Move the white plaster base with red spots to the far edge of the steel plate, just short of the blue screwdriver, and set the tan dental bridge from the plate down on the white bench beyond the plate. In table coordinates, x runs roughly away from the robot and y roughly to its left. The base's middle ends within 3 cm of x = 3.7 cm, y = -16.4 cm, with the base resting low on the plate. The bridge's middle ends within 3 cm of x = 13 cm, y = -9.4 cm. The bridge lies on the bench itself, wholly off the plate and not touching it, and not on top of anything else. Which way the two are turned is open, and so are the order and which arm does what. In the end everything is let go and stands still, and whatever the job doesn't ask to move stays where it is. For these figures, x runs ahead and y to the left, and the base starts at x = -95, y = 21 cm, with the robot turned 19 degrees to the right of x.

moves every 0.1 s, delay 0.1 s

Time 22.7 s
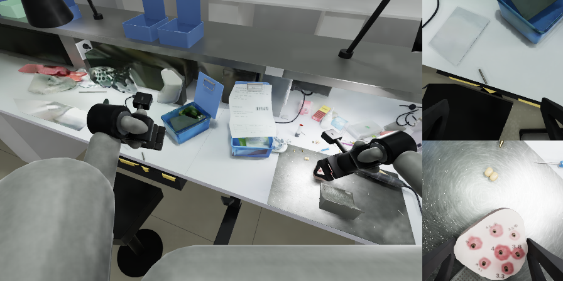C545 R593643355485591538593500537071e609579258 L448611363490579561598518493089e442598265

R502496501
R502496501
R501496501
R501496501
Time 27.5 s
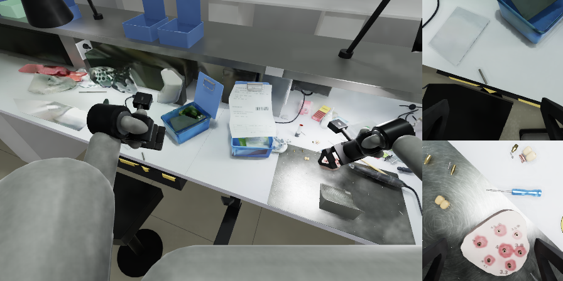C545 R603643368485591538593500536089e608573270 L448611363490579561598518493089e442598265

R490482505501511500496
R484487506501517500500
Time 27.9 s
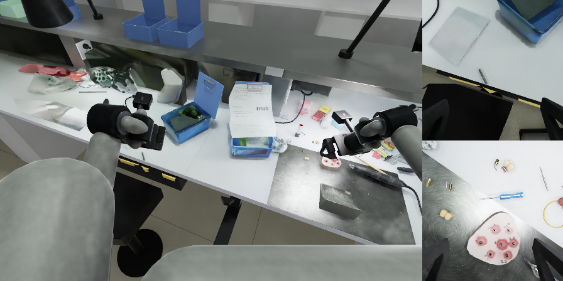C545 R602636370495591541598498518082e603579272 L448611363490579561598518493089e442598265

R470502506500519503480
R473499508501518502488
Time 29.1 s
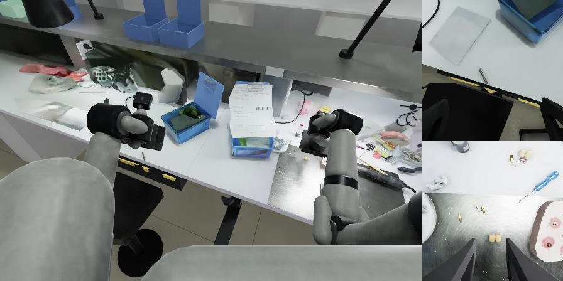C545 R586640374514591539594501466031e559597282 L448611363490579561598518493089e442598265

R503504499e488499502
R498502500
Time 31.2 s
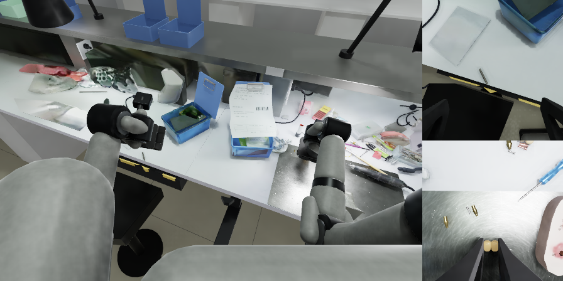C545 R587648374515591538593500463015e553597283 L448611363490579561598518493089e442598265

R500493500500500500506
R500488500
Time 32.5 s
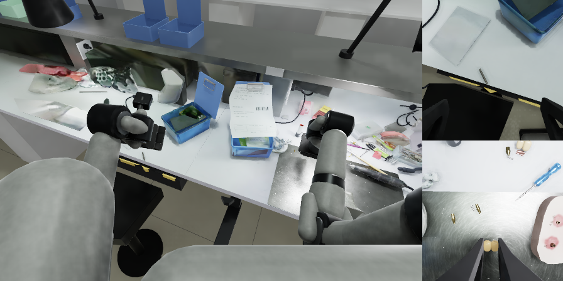C545 R587643373515591538593500463015e552597283 L448611363490579561598518493089e442598265

hold
hold
hold
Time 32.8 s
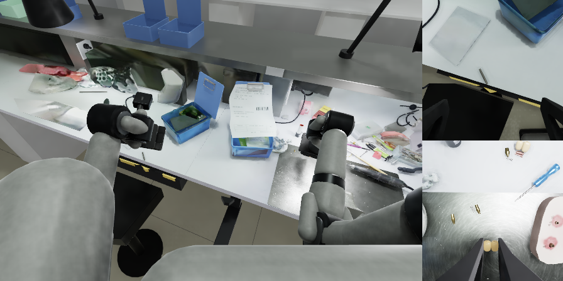C545 R587643373515591538593500463015e552597284 L448611363490579561598518493089e442598265

hold
hold
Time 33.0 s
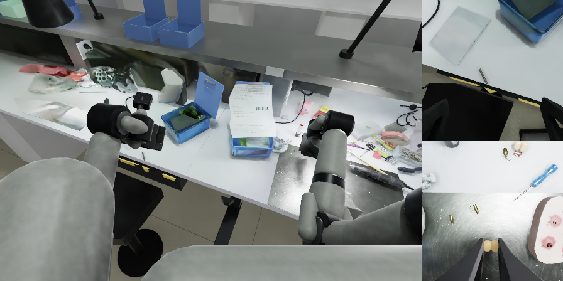C545 R587643373516591537593499463015e552597284 L448611363490579561598518493089e442598265

hold
R502499513
R505499525
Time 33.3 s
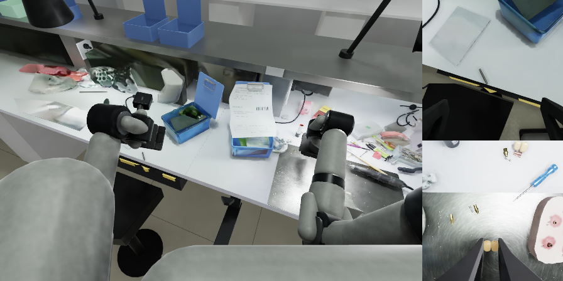C545 R587643374515592537593499463015e552596284 L448611363490579561598518493089e442598265

R508497536
R508494537
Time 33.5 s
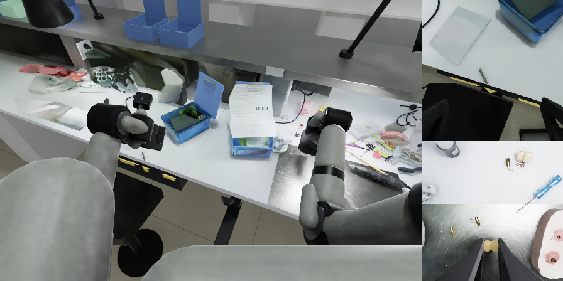C545 R588644379515592536593500463015e553592289 L448611363490579561598518493089e442598265

R507494532
R506494526
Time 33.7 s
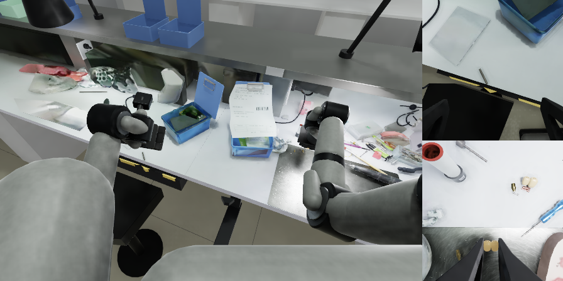C545 R589644385514592537593501463015e555586295 L448611363490579561598518493089e442598265

R505495516
R506501510
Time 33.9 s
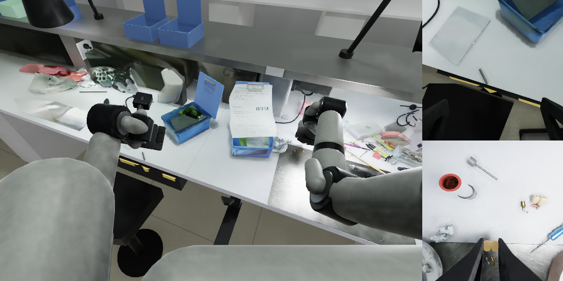C545 R588643390513592538593502464015e556581299 L448611363490579561598518493089e442598265

R507506507e501484510
R506509504e501484509
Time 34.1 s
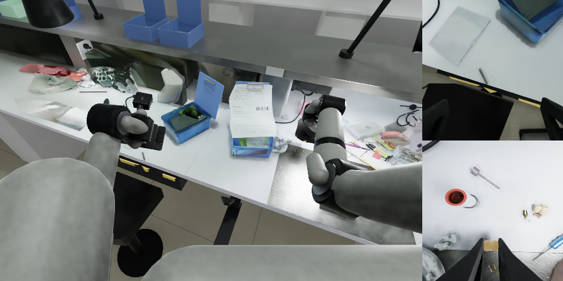C545 R590644392514591538593501463015e557578301 L448611363490579561598518493089e442598265

R501506505
R499503507
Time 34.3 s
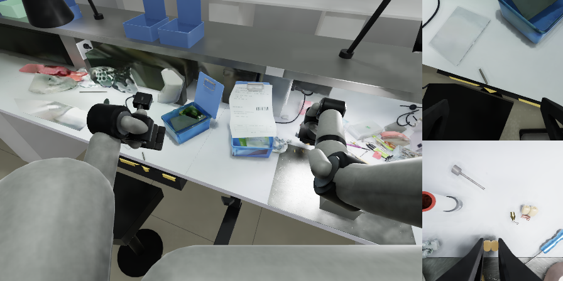C545 R592646392516592537593499462015e557576302 L448611363490579561598518493089e442598265

R501502506
R503503504
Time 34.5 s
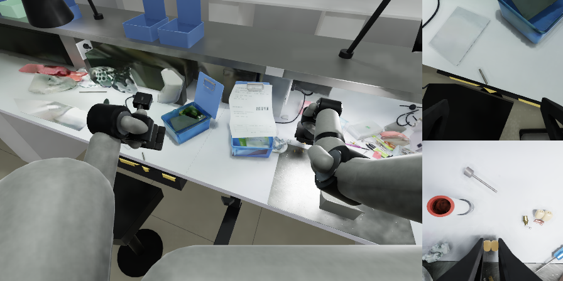C545 R589647394514592538593501464015e558573304 L448611363490579561598518493089e442598265

R506502502
R505501501
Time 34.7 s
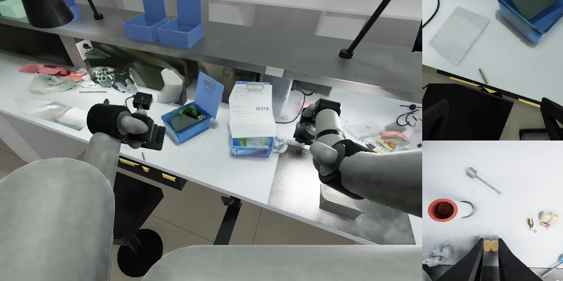C545 R589648394514592538593501464015e559571305 L448611363490579561598518493089e442598265

R504501500
R503500499
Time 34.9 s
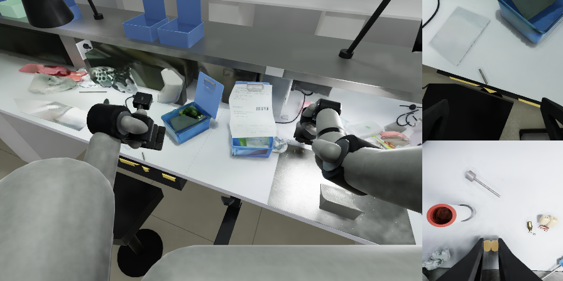C545 R590648395514591538593501464015e560569306 L448611363490579561598518493089e442598265

R503501498
R503499499
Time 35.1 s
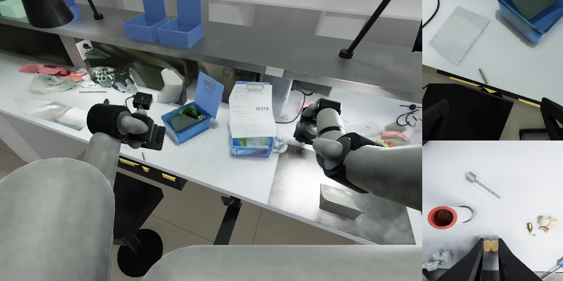C545 R590648395514591538593501464015e560568306 L448611363490579561598518493089e442598265

R502500499
R501501499
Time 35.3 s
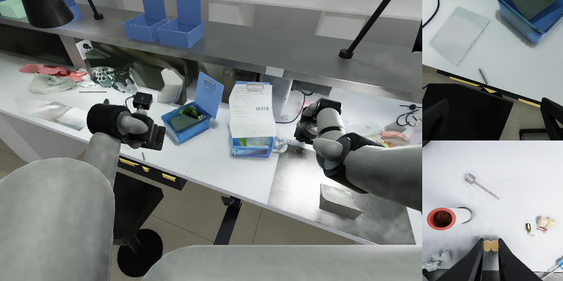C545 R590648395514591538593501464015e560568306 L448611363490579561598518493089e442598265

R501501498
R501500499
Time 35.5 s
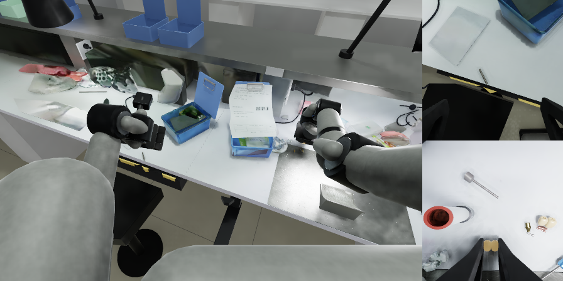C545 R590648395514591538593501464015e560568306 L448611363490579561598518493089e442598265

hold
hold
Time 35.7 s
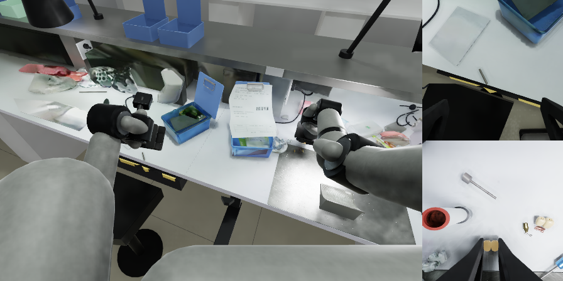C545 R591648395515591538593501463015e560569306 L448611363490579561598518493089e442598265

hold
hold
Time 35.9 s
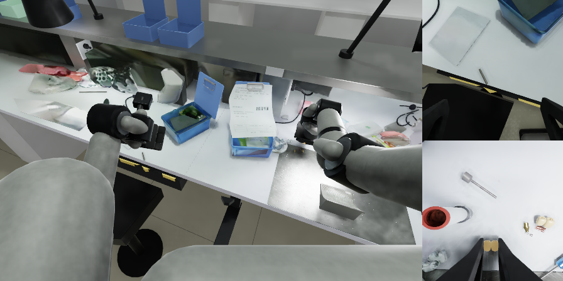C545 R591648395514591538593500463015e560568306 L448611363490579561598518493089e442598265

R500500499500500500515
R500500499500500500515
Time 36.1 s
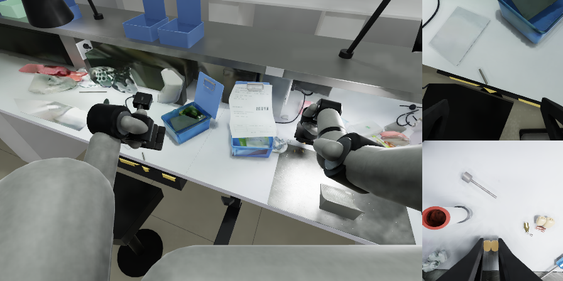C545 R591648395515591538593500463017e560569306 L448611363490579561598518493089e442598265

R500499500500500500511
hold
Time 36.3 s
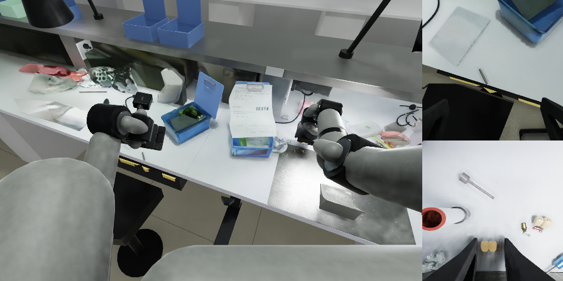C545 R591649395515591538593500463028e560569306 L448611363490579561598518493089e442598265

hold
hold
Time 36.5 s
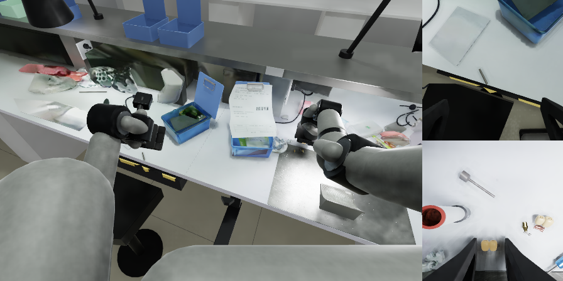C545 R591649394515591538593500463028e560569306 L448611363490579561598518493089e442598265

hold
R501486501
R501473500
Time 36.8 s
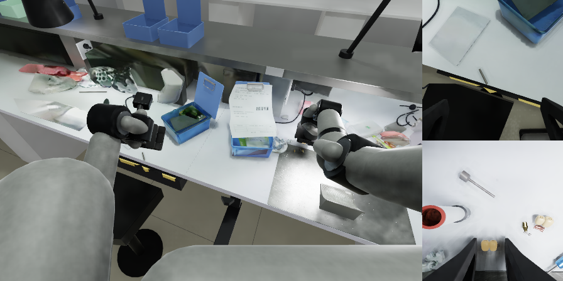C545 R591648394515592537593500463028e560570305 L448611363490579561598518493089e442598265

R493465487501500499528
R481470471500499500528
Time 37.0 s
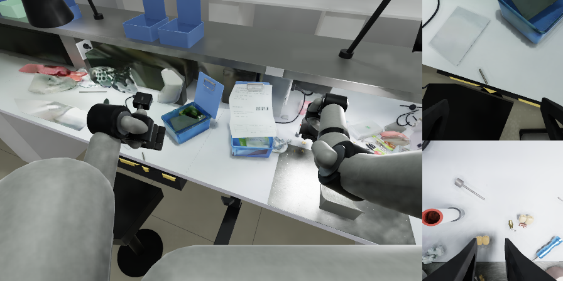C545 R593641394517591538592499462034e557574303 L448611363490579561598518493089e442598265

R480489469499499502540e479538473
R489506477498500502537
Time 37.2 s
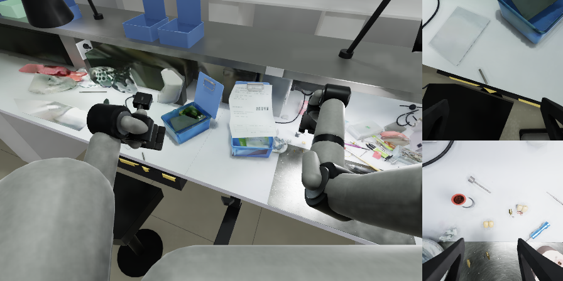C545 R589633390517590539593499463059e553582299 L448611363490579561598518493089e442598265

R495506487499500501525
R496498492500500500508
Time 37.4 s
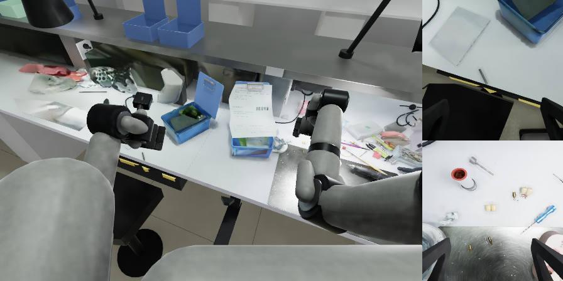C545 R588636385515591537593500463085e551586296 L448611363490579561598518493089e442598265

R496496494
R496497494
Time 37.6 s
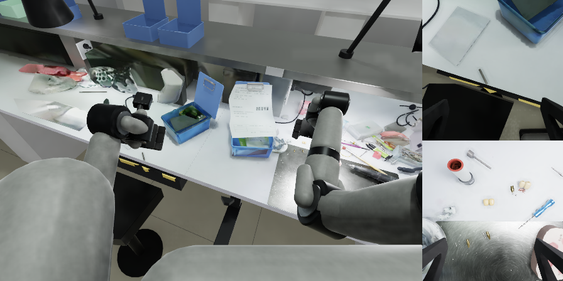C545 R588635384516591538593500463089e550587294 L448611363490579561598518493089e442598265

R496499493
R497501495
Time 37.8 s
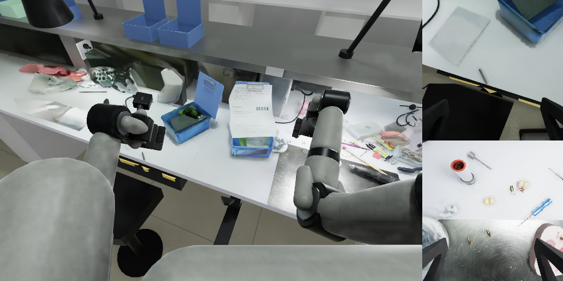C545 R587634383516591538593499463089e550588293 L448611363490579561598518493089e442598265

R498500498
R498499500
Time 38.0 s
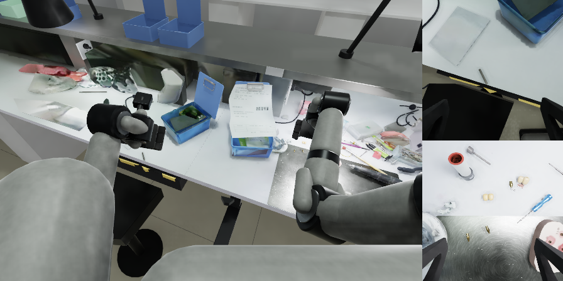C545 R587634382516591537593499463089e550589293 L448611363490579561598518493089e442598265

R498499500
R498499500
R498499500
hold
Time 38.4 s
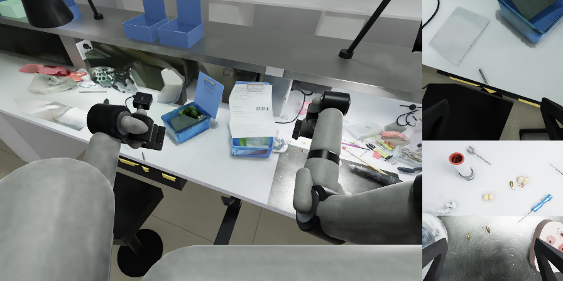C545 R587634382516591538593499463089e550589293 L448611363490579561598518493089e442598265

hold
hold
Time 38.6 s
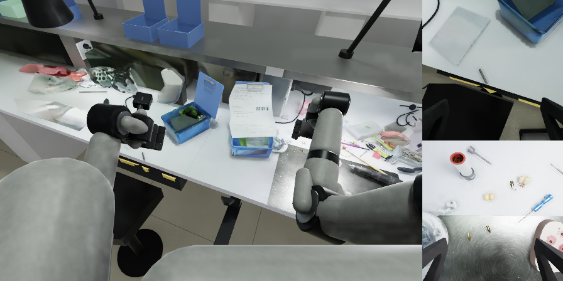C545 R587634382516591538593499463089e550589293 L448611363490579561598518493089e442598265

hold
hold
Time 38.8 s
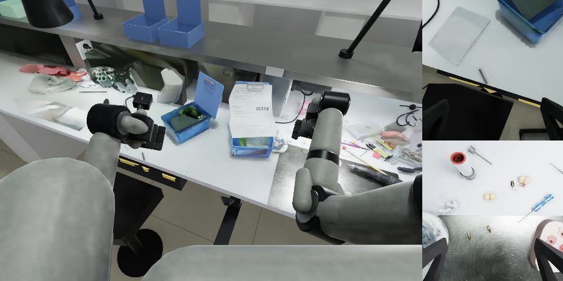C545 R587634382516591538593499463089e550589293 L448611363490579561598518493089e442598265

hold
hold
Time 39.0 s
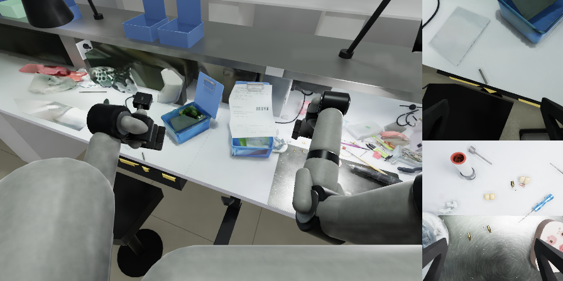C545 R587634382516591538593499463089e550589293 L448611363490579561598518493089e442598265

hold
hold
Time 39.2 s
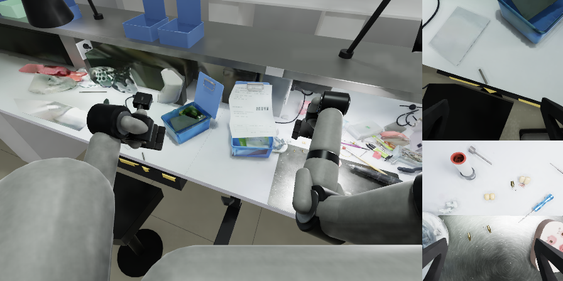C545 R587634382516591538593499463089e550589293 L448611363490579561598518493089e442598265

hold
hold
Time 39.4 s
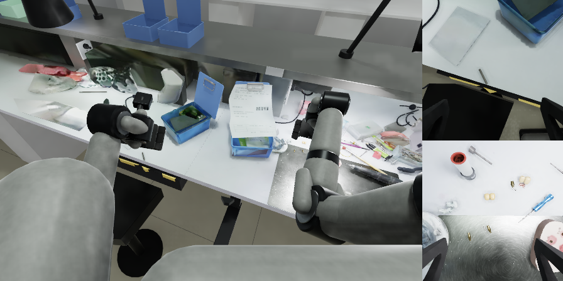C545 R587634382516591538593499463089e550589293 L448611363490579561598518493089e442598265

hold
hold
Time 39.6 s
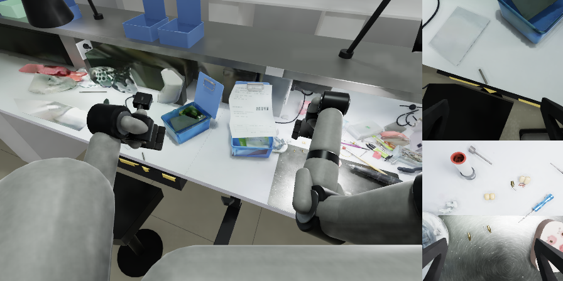C545 R587634382516591538593499463089e550589293 L448611363490579561598518493089e442598265

done
